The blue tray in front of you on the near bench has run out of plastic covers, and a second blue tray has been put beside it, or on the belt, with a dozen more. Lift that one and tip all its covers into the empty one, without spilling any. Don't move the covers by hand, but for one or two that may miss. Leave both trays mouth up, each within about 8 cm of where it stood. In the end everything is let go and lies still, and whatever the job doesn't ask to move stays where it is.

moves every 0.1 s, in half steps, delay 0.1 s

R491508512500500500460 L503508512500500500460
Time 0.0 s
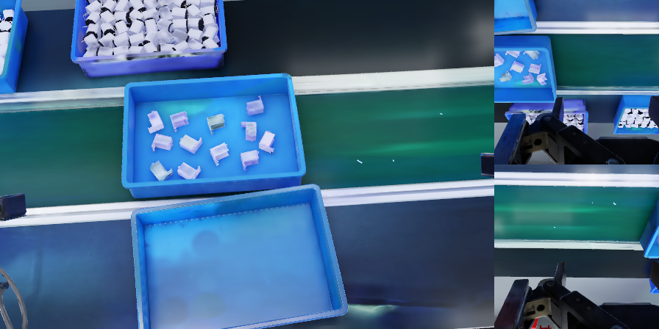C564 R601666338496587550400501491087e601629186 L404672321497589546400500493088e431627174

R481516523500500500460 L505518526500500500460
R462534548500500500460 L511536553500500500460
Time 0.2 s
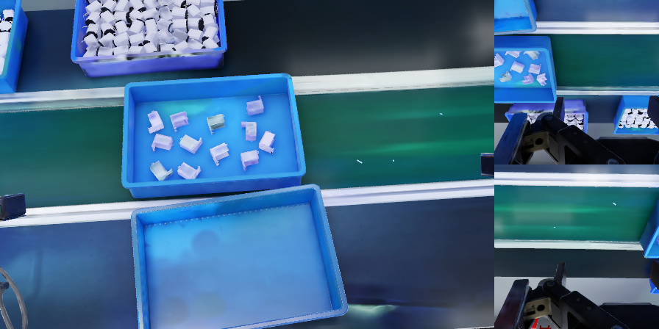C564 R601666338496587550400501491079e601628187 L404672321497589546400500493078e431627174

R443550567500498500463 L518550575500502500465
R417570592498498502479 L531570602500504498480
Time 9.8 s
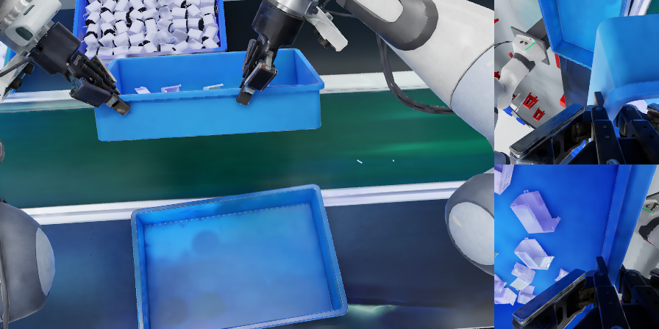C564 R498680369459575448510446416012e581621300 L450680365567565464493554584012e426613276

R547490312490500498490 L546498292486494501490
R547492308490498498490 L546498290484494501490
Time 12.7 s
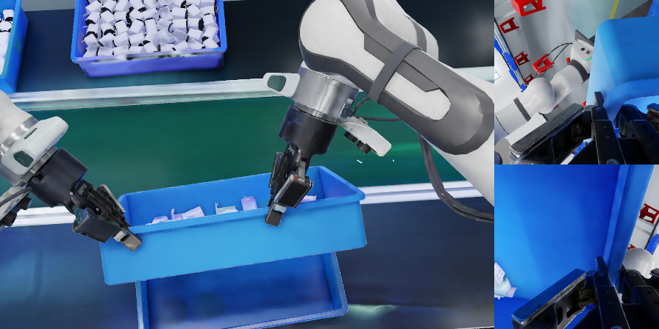C564 R509673314465558426509424436012e585603264 L460674306570550449490577563012e414601229

R502492542422500490490 L502486542427498486490
R502502546418500490490 L502494548425498486490
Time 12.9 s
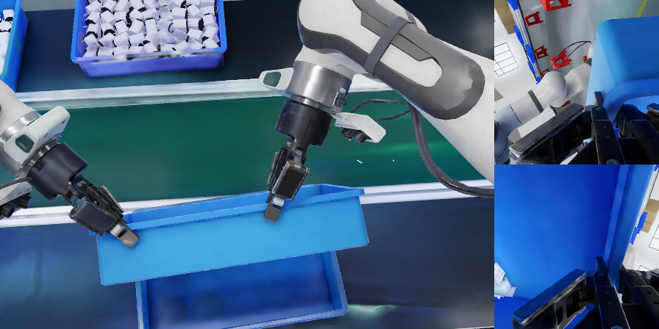C564 R509671315467545417506414450012e585606274 L460672306572538442492587548012e417601239

R502504548418500490490 L500498550423498486490
R499502554418500488490 L497496558423500486490
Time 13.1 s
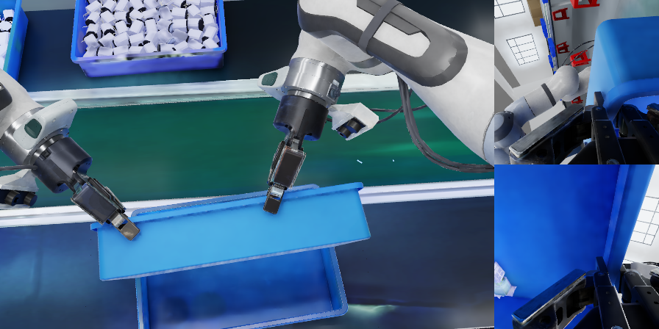C564 R509671318467529410504405468012e585611286 L460672309573525436494595530012e420603251

R495498560418500488490 L493494566423498484490
R493502564422498488490 L491498572427498484490
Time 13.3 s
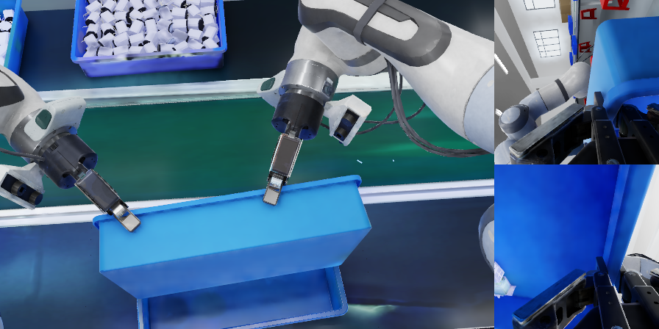C564 R509672321467511406501401488012e585617296 L460672312573509432497599510012e423606263

R493508564428498491490 L490504574433498487490
R495518562434496491490 L490514574438498489490
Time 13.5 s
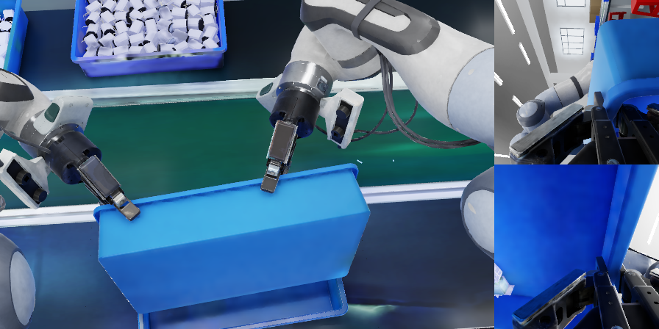C564 R508672326467494406498400507012e585625305 L459672316573494432500600491012e425611273

R495524558436496493490 L490522574442498489490
R495530556438496493490 L490530578444496489490
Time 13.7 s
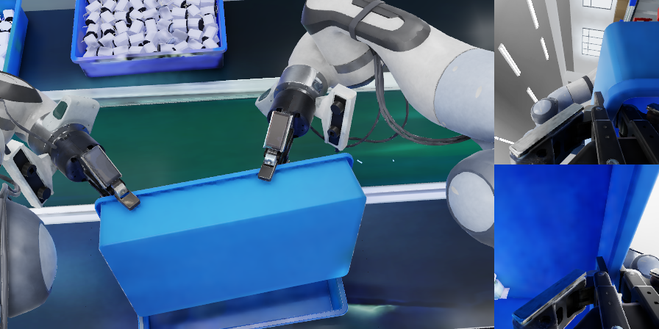C564 R507674331466480408496403523012e585632312 L459673320572481434502597475011e426616282

R495534554440496493490 L488534580444496489490
R493540554440494493490 L488544580444496489490
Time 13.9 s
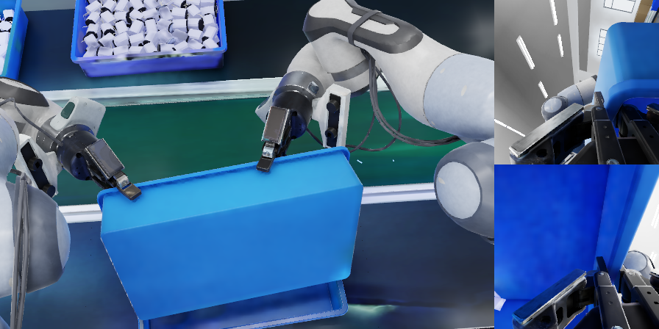C564 R507676336465468412494407537012e585640317 L458675325572471437504592462011e427622289

R493546554440494493490 L486550579444496489490
R493542554440494495490 L486548577444496489490
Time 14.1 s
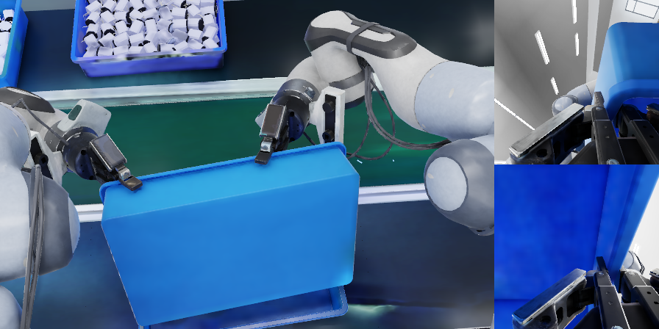C564 R506680341464456418492413549012e585647321 L458678330571461442506586449011e426628295

R494538552440496495490 L486546575446496491490
R494530542448496497490 L489538566452496492490
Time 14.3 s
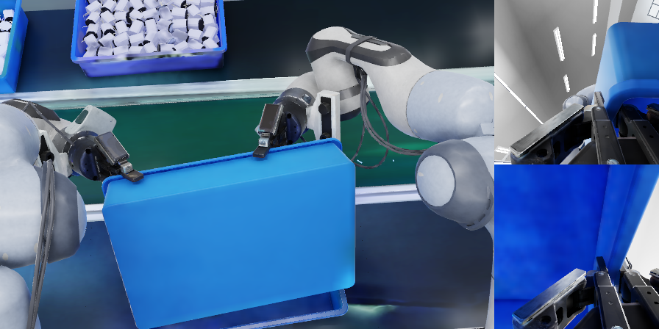C564 R505684346463446424490421561012e585655324 L457682335570451448508578437011e425635300

R496524532454496498490 L489534556458496492490
R497508516468496500490 L492520538472496495490
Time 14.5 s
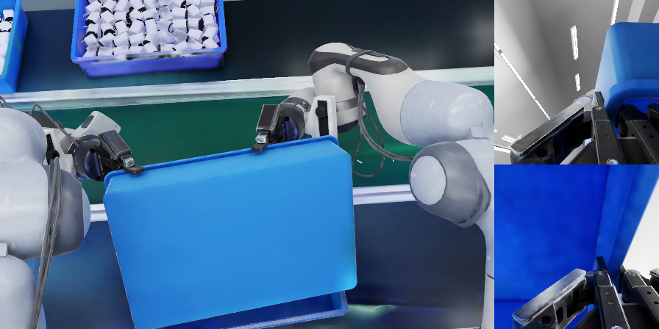C564 R505687350461438432489430570012e586661326 L457685339569444455509569428011e424640304

R498494504480496501490 L493508524484496497490
R498484496488496503490 L493498514492496498490
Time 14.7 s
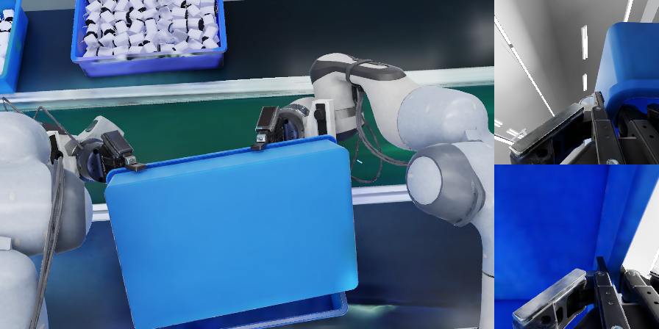C564 R505689351461434436489434574012e586664327 L456687341569441458510565424011e424643305

R500478492492494504490 L493494512496496498490
R500478492492494504490 L494494510496496498490
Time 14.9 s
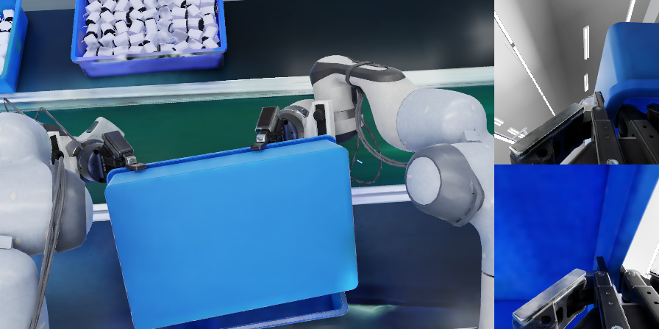C564 R504690352461433437489435575012e586665327 L456688341569440459510564424011e424644306

R500482490492496504490 L496494510494496500490
R502486490492496502490 L496498508496496500490
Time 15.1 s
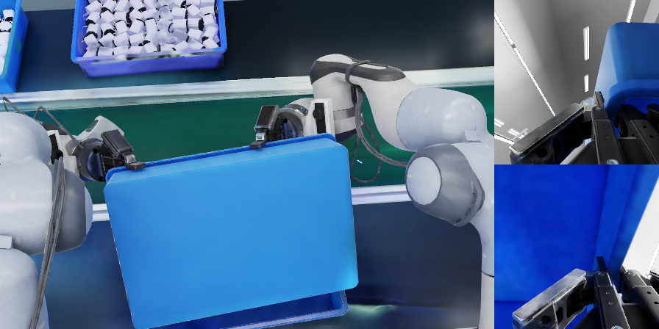C564 R504689352461433437488435576012e586665327 L456687342568440459510563423011e424644306

R503490488492496502490 L498502506496494500490
R505494488494498502490 L500504506498494500490
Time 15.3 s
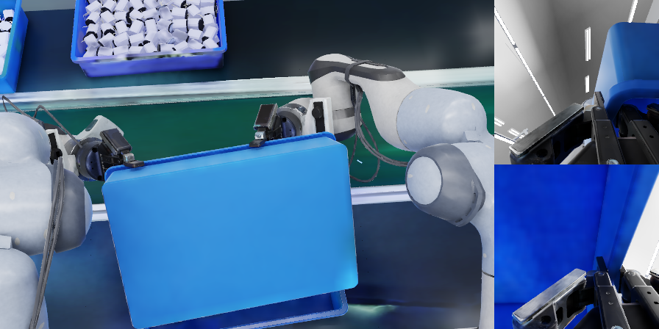C564 R504688352462432437488436576012e586665327 L456686342568439459510563423012e424644306

R505498488 L500504504498494500490
R504500490 L502504504500494500490
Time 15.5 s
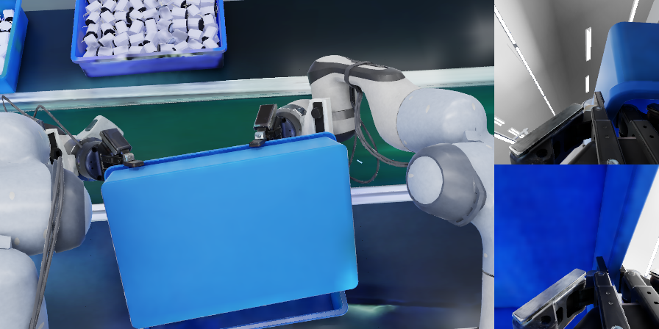C564 R504688352463431438488437577012e586664327 L456686342568439460510562422012e423644306

R504500492 L500504504500494500490
R502500494 L500504504
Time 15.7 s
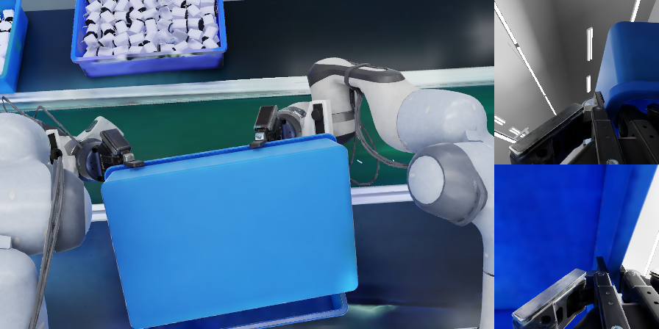C564 R504688352463430439488438578012e586664327 L456687342568438460510562422012e423644306

R502500494 L500502504
R502498494
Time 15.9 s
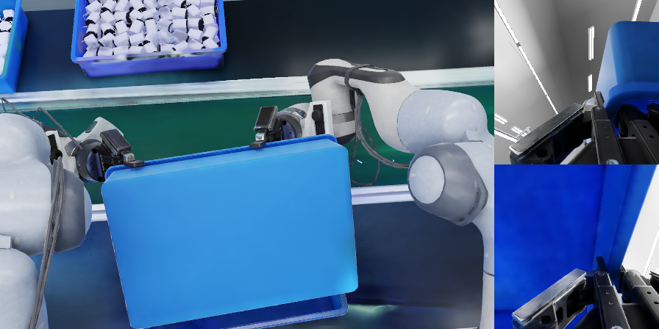C564 R504688351463430439488439578012e586664327 L456687342568438461511561422012e423644306

R502498496
R502498496
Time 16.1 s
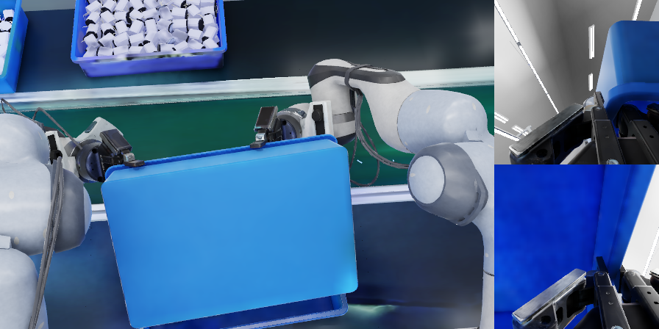C564 R504688351463430439488439578012e586664327 L456687343569438462512561422012e423644306

R502498496
R502500496
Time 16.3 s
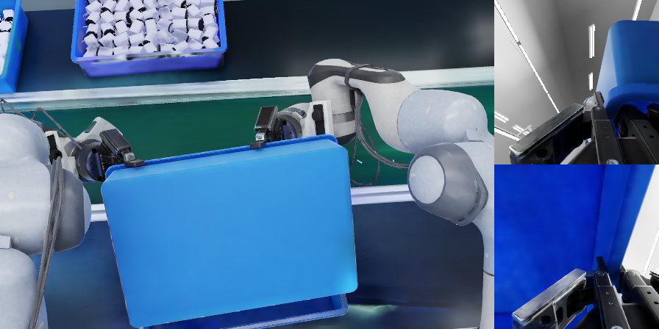C564 R504688351463430439488439578012e586664327 L456687343569438462512561422012e423644306

R502500496
R502502496
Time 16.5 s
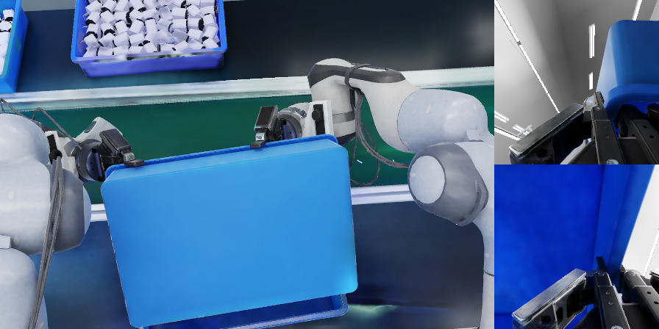C564 R504687351463430439488439578012e586664327 L456687343569438462512561422012e423644306

R502502496
R502502496
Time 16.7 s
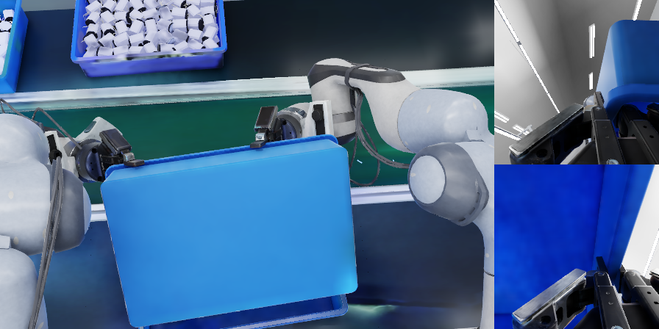C564 R504687351463430439488438578012e586664327 L456687343569438462512561422012e423644306

R502502498
R502504498
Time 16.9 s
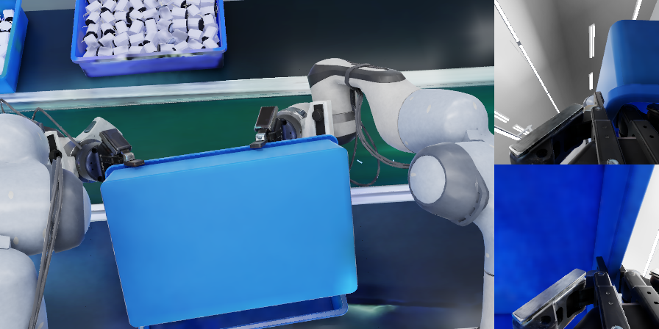C564 R504687351463430439489438578012e587664327 L456687343569438462512562422012e423644306

R500504498
R500504498
R500504498
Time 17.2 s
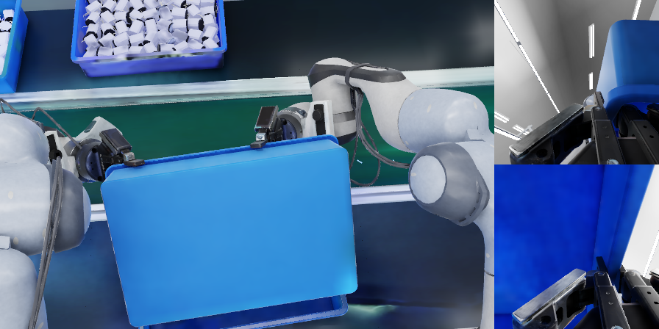C564 R504687351463430439489438578012e587663327 L456687343569439462512562422012e423644306

R503492484514498501490 L501488484514500503490
R503480470528498503490 L504476468528500505490
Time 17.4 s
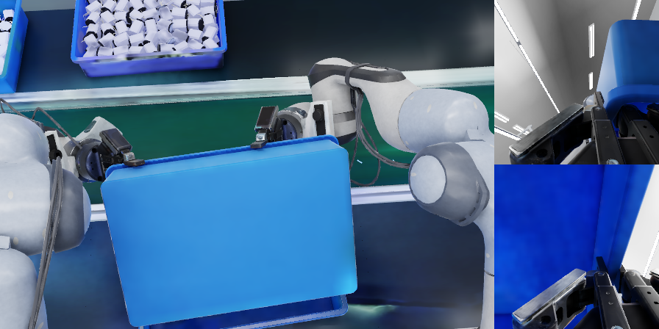C564 R505687351463430439489438577012e587663327 L456687343569439462512562423012e423643306

R506462450546498504490 L507460446546502508490
R509446436560498507490 L507444428560504511490
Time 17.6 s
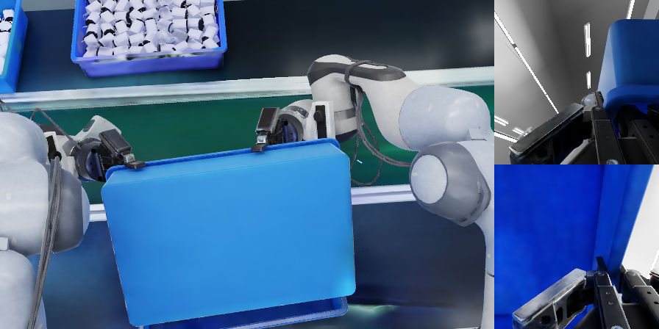C564 R505686348464434434490433573012e586661326 L456686341570442458513567427012e423641305

R510432420572498507490 L510430412571502513490
R510424410580500508490 L511422400577502516490
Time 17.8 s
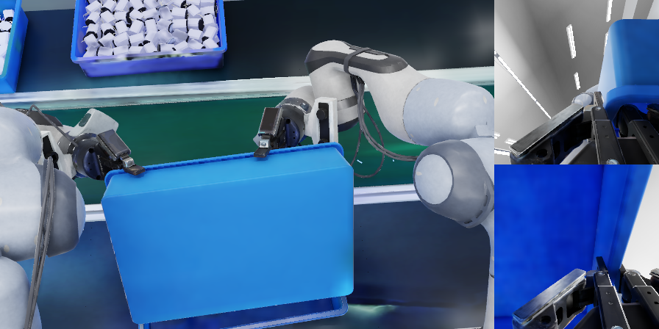C564 R506683344466444425492422562012e586655324 L457683337571450450511578439012e424636301

R509430406584502508490 L511428394581500516490
R509440406588502508490 L511438392585500516490
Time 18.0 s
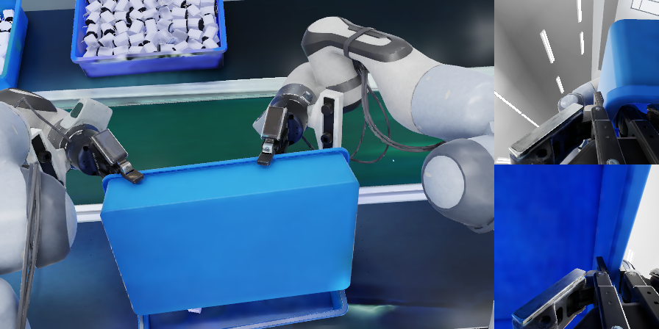C564 R507678337468459414494411545012e586645320 L458678331572464440508590456012e424627294

R506462410590504510490 L509460396585500516490
R506482416590504510490 L509480400587500516490
